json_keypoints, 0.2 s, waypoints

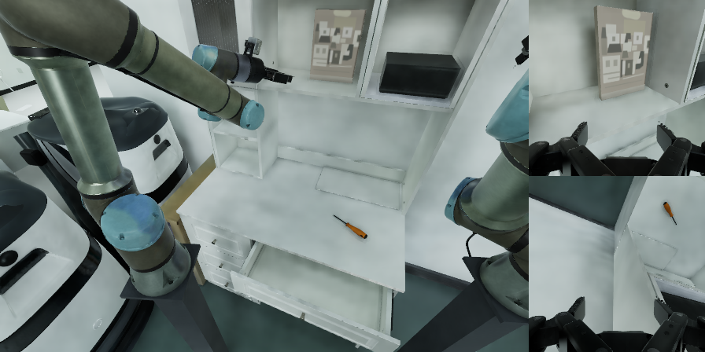R 380 -500 670, 48 2 -88, -3 100 1, 88. L 555 134 587, 64 -69 -34, -73 -68 0, 88. Camera -313 119 870, 76 8 -65, 8 -100 -4
{"right": {"points": [322.9, -502.3, 775.5, 382.0, -553.7, 669.8, 378.7, -446.1, 670.5]}, "left": {"points": [478.5, 216.0, 628.5, 516.1, 97.0, 586.9, 594.8, 170.4, 587.5]}}

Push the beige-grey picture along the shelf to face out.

{"done": true}
